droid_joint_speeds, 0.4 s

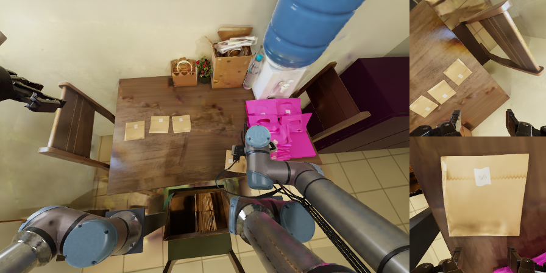R joints 80 -105 156 -141 -104 96, 239 -279 26, -6 -23 -97, 97 -26 0, 62. L joints 72 -127 112 -102 -82 24, 368 366 426, 46 -1 -89, 57 77 29, 62. Camera 71 -7 769, 40 -7 -91, -9 -100 3

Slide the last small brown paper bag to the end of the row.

[0.02, 0.10, 0.01, -0.11, 0.00, 0.02, 0.30, 0.00, 0.00, 0.00, 0.00, 0.00, 0.00, 0.29]
